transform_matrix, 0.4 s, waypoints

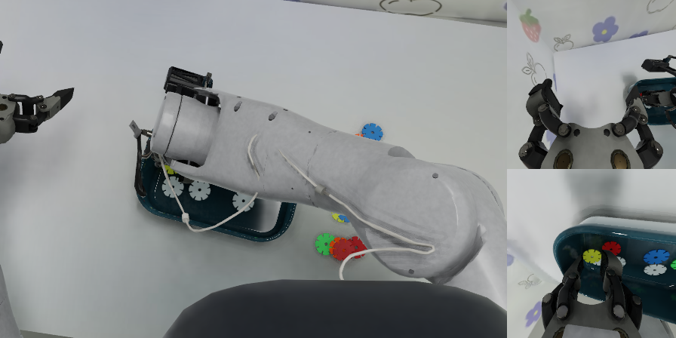R 386 167 39, 5 25 -97, -17 -95 -25, 30. L 458 347 219, 79 -21 -57, -27 -96 -2, 121. Camera 187 30 1020, 19 1 -98, 5 -100 0
right matrix: 0.985 -0.166 0.052 0.386 -0.174 -0.954 0.246 0.167 0.009 -0.251 -0.968 0.039; gripper: 0.030
left matrix: 0.549 -0.271 0.791 0.458 -0.172 -0.962 -0.210 0.347 0.818 -0.021 -0.575 0.219; gripper: 0.121

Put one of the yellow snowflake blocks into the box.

right matrix: 0.983 -0.178 0.047 0.385 -0.184 -0.949 0.255 0.169 -0.001 -0.259 -0.966 0.031; gripper: 0.019
